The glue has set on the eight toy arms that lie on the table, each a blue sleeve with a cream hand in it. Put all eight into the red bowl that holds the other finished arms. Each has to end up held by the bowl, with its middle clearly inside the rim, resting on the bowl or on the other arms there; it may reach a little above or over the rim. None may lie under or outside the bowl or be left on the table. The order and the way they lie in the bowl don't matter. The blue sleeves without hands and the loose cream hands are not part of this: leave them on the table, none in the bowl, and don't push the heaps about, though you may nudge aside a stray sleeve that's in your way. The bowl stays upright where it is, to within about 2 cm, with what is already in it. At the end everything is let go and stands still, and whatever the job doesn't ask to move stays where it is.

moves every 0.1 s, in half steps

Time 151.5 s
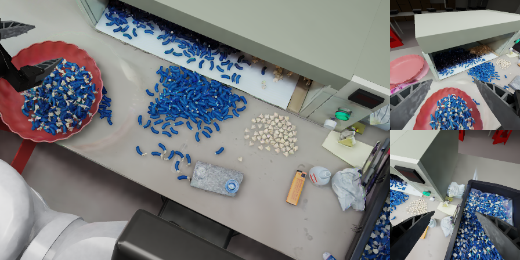C578 R603670273511583554598499481082e601583167 L434669326559560554567501426083e383584230

L507508492500500500460
L513518485500500500460
L530538466494516505460
L541554452490532511473
L545556450487548519486
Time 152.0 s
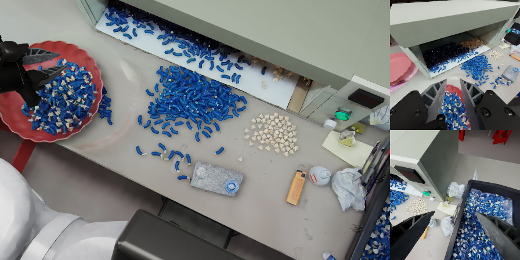C578 R603670273511583554598499481082e601583167 L440678319562566542555502416024e382584236

L540552453483558526500
L537544465488560530500
L536540468492562530500
L536538468496562529500
L535536470498560529500
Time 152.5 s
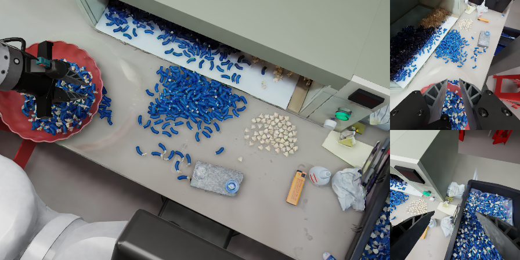C578 R603670273511583554598499481082e601583167 L447689309552585502502502400023e382586256

L536536468501560530500
L539534466503562530500
L538536464506562528500
L541536465510562526500
L542538458514562524500
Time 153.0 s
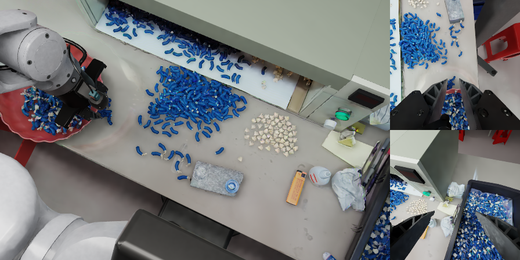C578 R603670273511583554598499481082e601583167 L454699301521597489448501414023e387593275

L544540457516562524500
L545548446516562521500
L550552441518562520500
L549560435511546515500
L553566433505530506500
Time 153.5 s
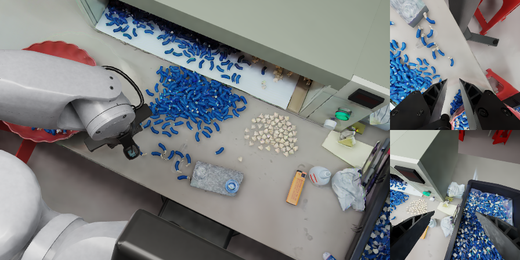C578 R603670273511583554598499481082e601583167 L465713290500600500415500448023e399606293

L532554454501514502500
L517536470
L505518491
L501506493
hold
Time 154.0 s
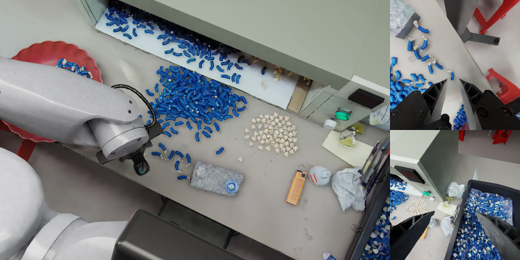C578 R603670273511583554598499481082e601583167 L468719285500600500413500451023e406612297

hold
L502506499
L502512499
L501522497
L503530496
L501528497
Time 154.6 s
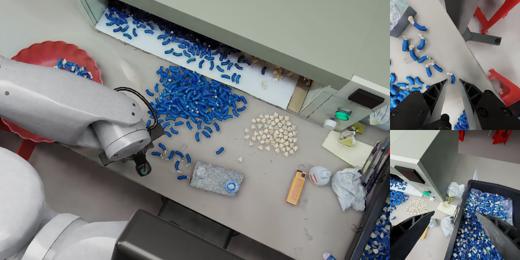C578 R603670273511583554598499481082e601583167 L469724286500600500413500451023e407614298

L501524497
L500516496
L500510496
L499506498
hold
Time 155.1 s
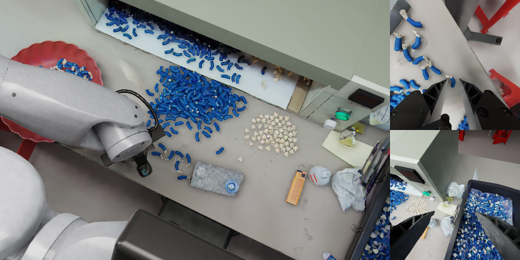C578 R603670273511583554598499481082e601583167 L469727285500600500413500451023e409616298

hold
hold
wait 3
L502500499500500500477
L502500499500500500477
L500500500500500500491
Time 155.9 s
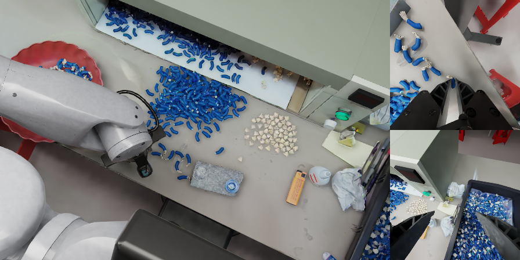C578 R603670273511583554598499481082e601583167 L469727285500600500412500452008e408615298

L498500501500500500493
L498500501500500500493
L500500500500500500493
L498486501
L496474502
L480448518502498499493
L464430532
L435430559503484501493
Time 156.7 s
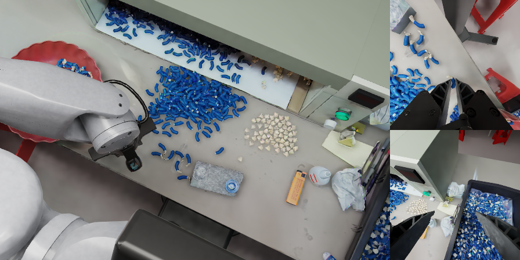C578 R603670273511583554598499481082e601583167 L463716288500600499413499450008e401607293

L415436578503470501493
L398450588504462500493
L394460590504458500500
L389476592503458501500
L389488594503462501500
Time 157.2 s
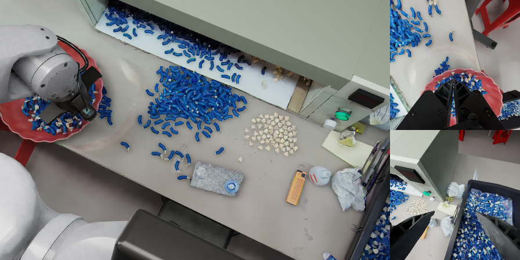C578 R603670273511583554598499481082e601583167 L438707308500600498434499425000e387594277

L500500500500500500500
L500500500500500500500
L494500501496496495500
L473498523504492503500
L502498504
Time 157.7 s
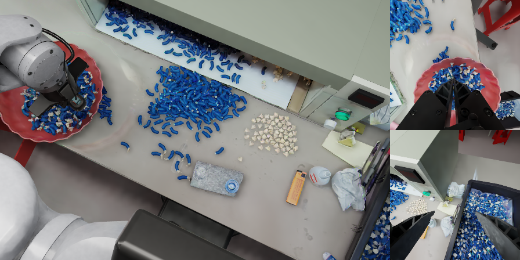C578 R603670273511583554598499481082e601583167 L434707310500600498437499422000e387594275

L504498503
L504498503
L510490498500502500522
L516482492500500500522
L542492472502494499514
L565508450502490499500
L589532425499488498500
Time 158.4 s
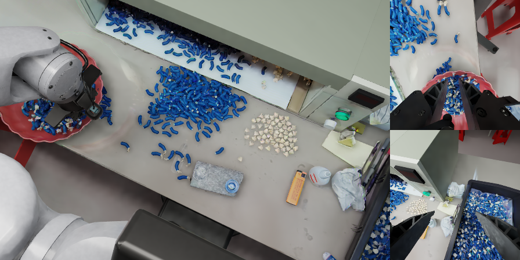C578 R603670273511583554598499481082e601583167 L444707304500600500443500418021e389596279

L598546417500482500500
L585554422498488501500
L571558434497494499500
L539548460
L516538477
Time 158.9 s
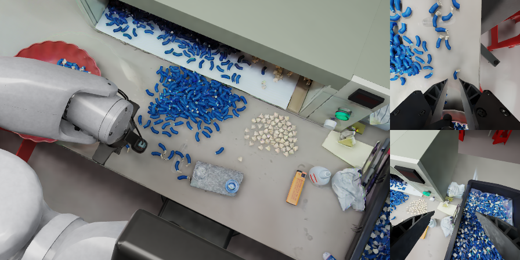C578 R603670273511583554598499481082e601583167 L461719290500600501451501413021e399607292

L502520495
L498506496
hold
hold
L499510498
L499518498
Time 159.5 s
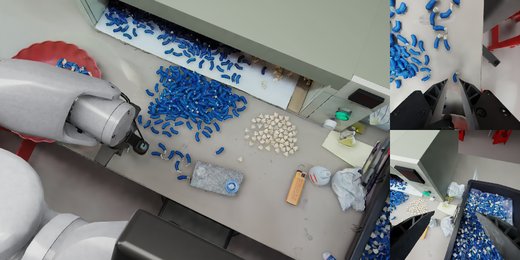C578 R603670273511583554598499481082e601583167 L461721290500600501451501413021e401609293

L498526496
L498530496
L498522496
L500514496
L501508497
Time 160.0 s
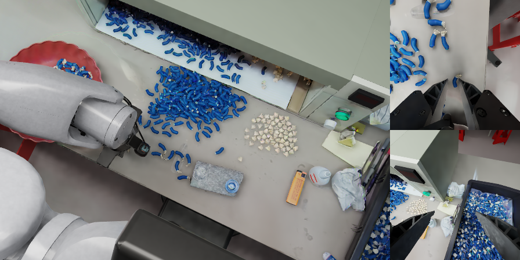C578 R603670273511583554598499481082e601583167 L461726290500600501451501413021e403611294

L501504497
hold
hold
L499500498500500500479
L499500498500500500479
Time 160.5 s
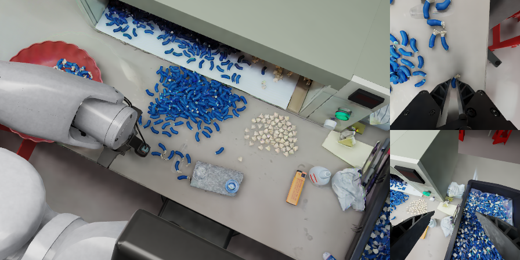C578 R603670273511583554598499481082e601583167 L461726290500600501451501413008e403611294

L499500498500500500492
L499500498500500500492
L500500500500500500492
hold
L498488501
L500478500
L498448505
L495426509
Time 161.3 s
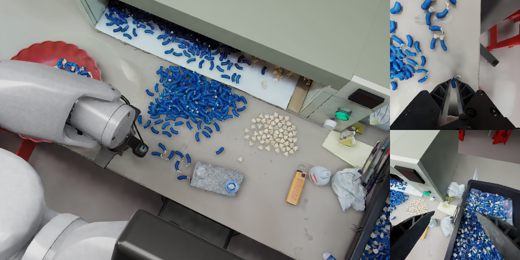C578 R603670273511583554598499481082e601583167 L461719289500600500450499413008e400607292

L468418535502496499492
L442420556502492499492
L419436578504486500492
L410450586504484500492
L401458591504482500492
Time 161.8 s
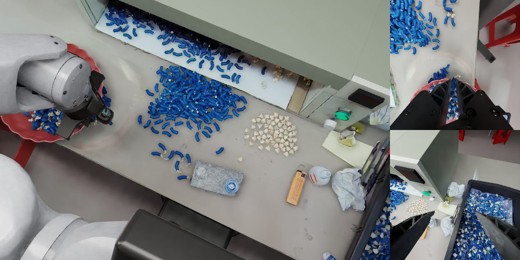C578 R603670273511583554598499481082e601583167 L444703302500600498457499410008e388595277

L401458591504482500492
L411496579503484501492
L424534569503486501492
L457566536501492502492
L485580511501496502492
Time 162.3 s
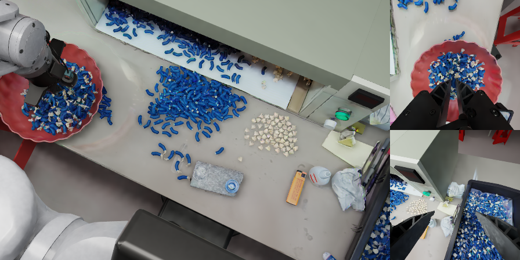C578 R603670273511583554598499481082e601583167 L427709318501600501468501405008e386593274

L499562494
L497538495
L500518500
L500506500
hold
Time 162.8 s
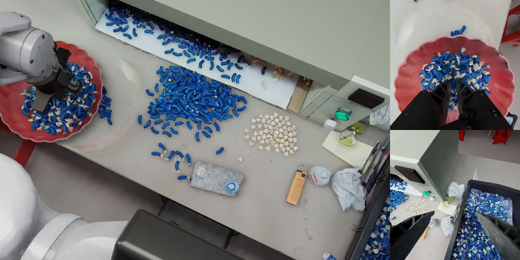C578 R603670273511583554598499481082e601583167 L427716317500600500467500405008e389596279

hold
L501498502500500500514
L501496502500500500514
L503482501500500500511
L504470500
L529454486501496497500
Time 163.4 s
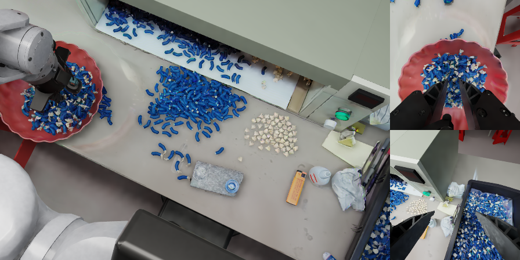C578 R603670273511583554598499481082e601583167 L428712316500600499468499405021e388595278

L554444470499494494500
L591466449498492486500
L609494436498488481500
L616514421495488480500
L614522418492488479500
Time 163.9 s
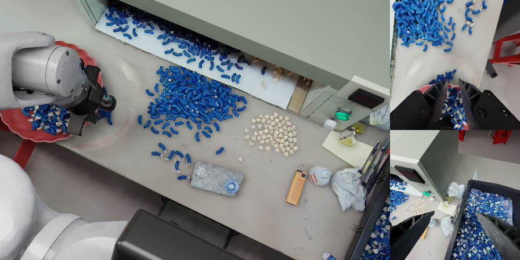C578 R603670273511583554598499481082e601583167 L453709302515599498479502402021e389596279

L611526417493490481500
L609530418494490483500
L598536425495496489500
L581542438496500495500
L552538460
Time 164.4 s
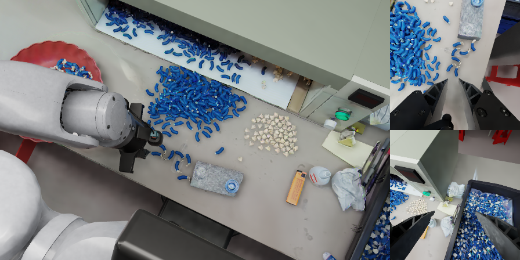C578 R603670273511583554598499481082e601583167 L477717285525597497487500401021e399606292

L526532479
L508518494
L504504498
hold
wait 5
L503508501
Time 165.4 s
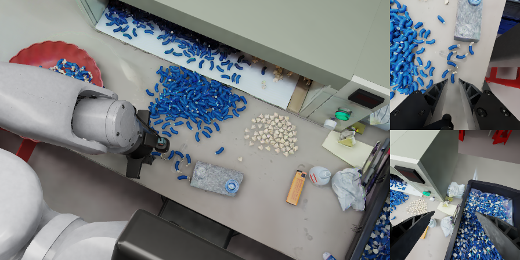C578 R603670273511583554598499481082e601583167 L479721284525597496486500401021e403609295

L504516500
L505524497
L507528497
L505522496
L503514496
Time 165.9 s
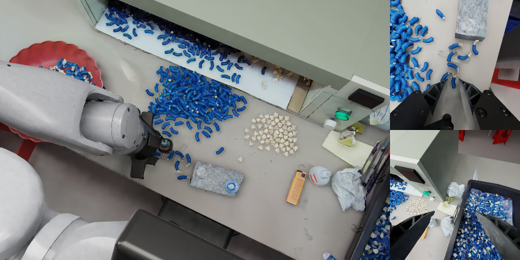C578 R603670273511583554598499481082e601583167 L480726284525597496486500401021e405612297

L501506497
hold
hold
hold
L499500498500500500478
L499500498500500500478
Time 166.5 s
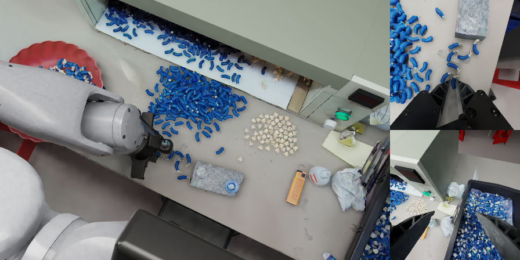C578 R603670273511583554598499481082e601583167 L480726284525597496486500401008e405612297

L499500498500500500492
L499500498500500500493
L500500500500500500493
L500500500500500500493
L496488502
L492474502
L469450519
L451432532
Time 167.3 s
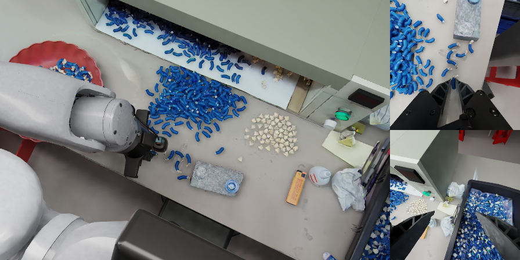C578 R603670273511583554598499481082e601583167 L476719284526597495485499401007e400607293

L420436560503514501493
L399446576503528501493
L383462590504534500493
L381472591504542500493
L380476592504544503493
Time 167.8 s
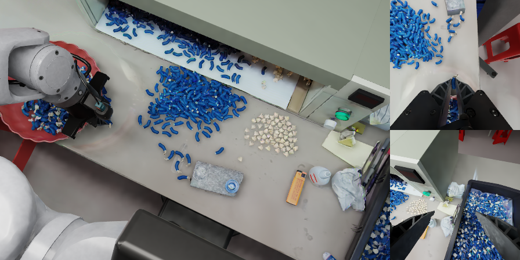C578 R603670273511583554598499481082e601583167 L450708301523596486452499412007e388595278

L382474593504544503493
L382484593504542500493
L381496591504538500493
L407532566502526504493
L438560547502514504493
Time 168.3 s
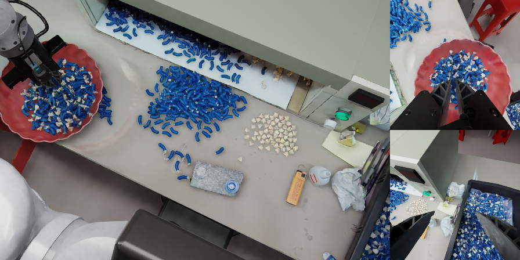C578 R603670273511583554598499481082e601583167 L424710321518597482425501433007e388595279

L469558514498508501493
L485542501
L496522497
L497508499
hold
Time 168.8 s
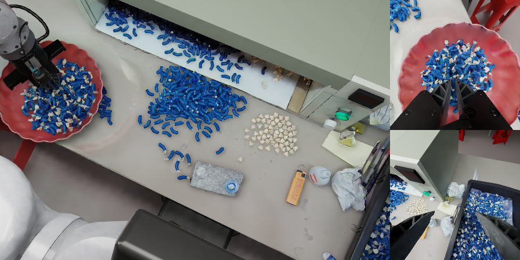C578 R603670273511583554598499481082e601583167 L421717322517597480424500435007e392598284

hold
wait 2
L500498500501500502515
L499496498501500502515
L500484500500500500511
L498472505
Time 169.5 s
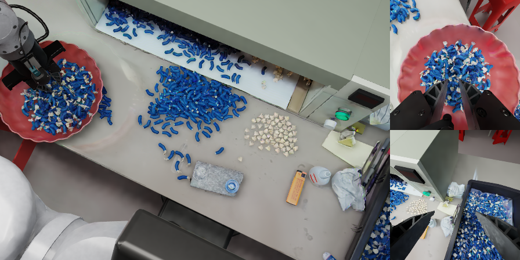C578 R603670273511583554598499481082e601583167 L421715321516597480424499435021e391597283

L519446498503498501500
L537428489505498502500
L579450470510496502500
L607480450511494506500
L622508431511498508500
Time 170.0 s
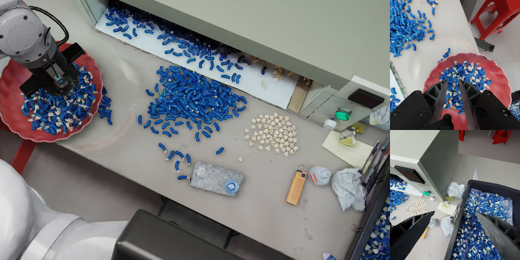C578 R603670273511583554598499481082e601583167 L437706314511599488427500431021e389595279

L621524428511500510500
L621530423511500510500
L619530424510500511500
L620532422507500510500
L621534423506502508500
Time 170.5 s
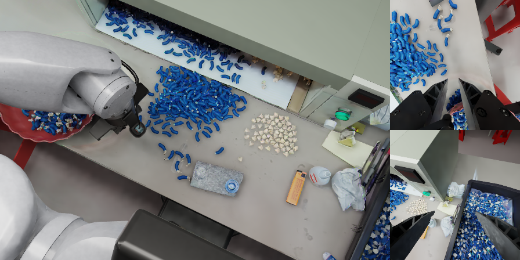C578 R603670273511583554598499481082e601583167 L467714298501600499431500428021e402604296

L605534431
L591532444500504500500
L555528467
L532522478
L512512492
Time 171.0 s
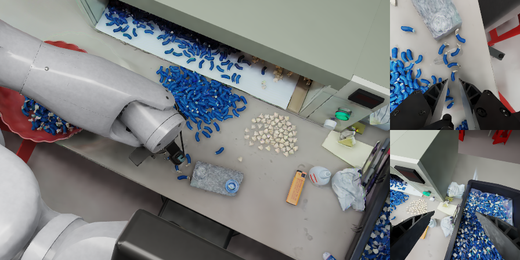C578 R603670273511583554598499481082e601583167 L483721288500600500429500429021e419615305

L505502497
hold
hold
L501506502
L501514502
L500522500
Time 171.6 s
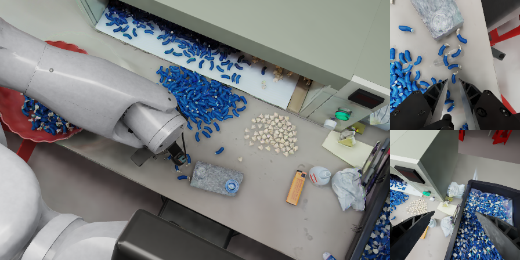C578 R603670273511583554598499481082e601583167 L483723288500600500429500429021e420617305

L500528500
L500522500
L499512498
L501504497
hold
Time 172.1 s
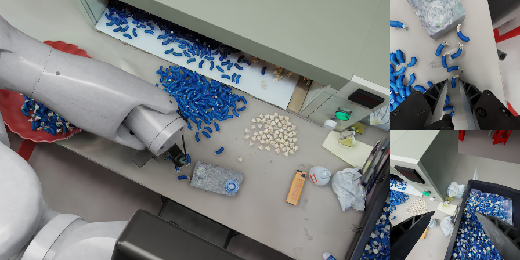C578 R603670273511583554598499481082e601583167 L483726288500600500429500429021e421619305

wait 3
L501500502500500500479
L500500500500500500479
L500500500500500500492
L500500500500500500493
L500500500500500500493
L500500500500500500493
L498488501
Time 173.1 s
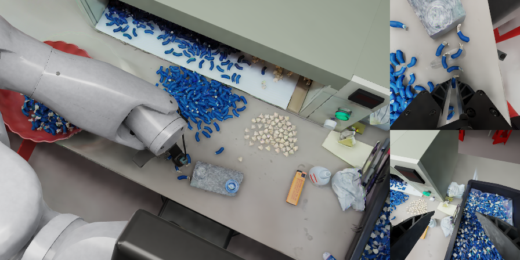C578 R603670273511583554598499481082e601583167 L483726288500600500429500429008e420618305

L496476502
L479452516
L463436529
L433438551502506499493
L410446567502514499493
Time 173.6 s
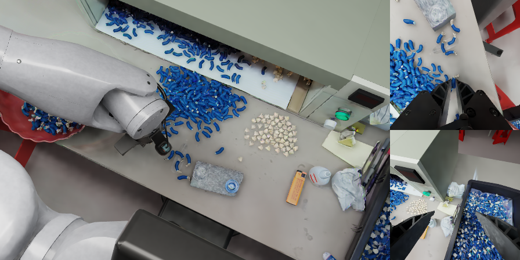C578 R603670273511583554598499481082e601583167 L474714294501600499425500433008e410607301

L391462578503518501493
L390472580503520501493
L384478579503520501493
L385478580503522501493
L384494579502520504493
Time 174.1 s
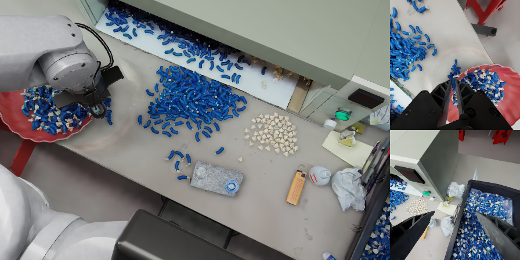C578 R603670273511583554598499481082e601583167 L446708313501600499412500453008e392597285

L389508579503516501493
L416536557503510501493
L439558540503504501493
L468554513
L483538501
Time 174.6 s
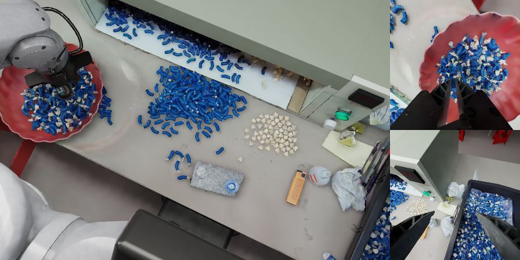C578 R603670273511583554598499481082e601583167 L431717324501600501408501460008e392597284

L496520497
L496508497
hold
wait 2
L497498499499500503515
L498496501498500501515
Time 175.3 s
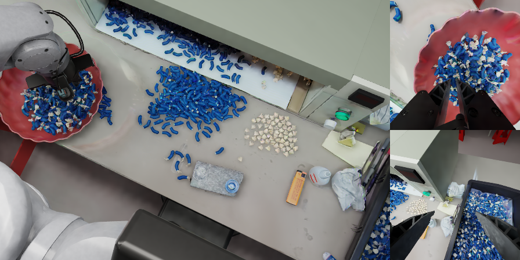C578 R603670273511583554598499481082e601583167 L430719323500600500408500460015e392597285

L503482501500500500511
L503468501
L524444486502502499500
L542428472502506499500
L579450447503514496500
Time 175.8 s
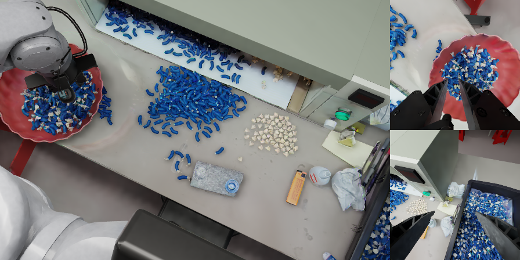C578 R603670273511583554598499481082e601583167 L436708318499600500407499463021e390596282

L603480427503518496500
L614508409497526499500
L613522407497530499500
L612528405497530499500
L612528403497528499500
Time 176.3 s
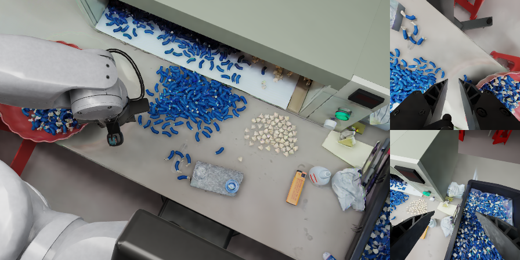C578 R603670273511583554598499481082e601583167 L464711298500600502402500482021e402601296

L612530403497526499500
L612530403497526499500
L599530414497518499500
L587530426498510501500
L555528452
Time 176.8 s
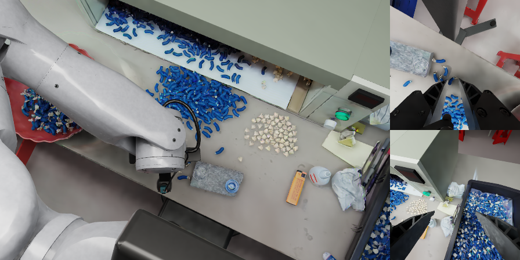C578 R603670273511583554598499481082e601583167 L488718278500600501400500496021e429615310

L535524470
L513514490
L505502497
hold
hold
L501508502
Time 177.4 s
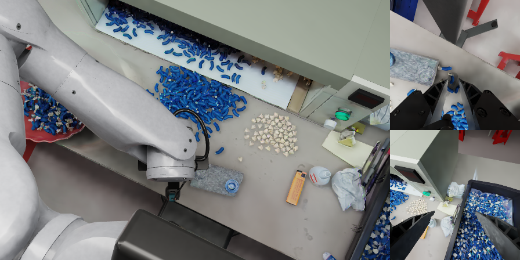C578 R603670273511583554598499481082e601583167 L491721276500600501400500497021e434618310

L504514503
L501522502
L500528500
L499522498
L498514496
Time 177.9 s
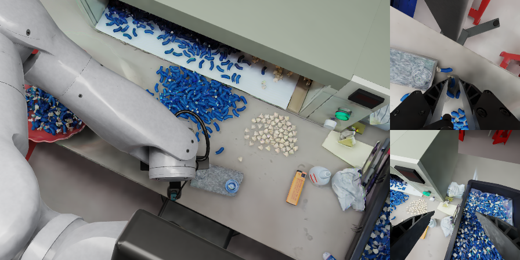C578 R603670273511583554598499481082e601583167 L491726276500600501400500497021e436621310

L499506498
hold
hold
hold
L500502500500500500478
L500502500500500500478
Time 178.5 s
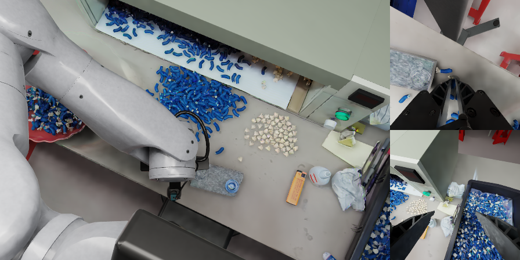C578 R603670273511583554598499481082e601583167 L491727276500600501400500497008e435621310

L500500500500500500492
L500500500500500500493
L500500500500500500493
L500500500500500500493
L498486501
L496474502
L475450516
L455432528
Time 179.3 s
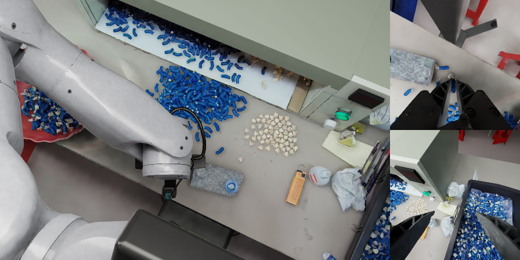C578 R603670273511583554598499481082e601583167 L488719277500600500400500498008e430616309

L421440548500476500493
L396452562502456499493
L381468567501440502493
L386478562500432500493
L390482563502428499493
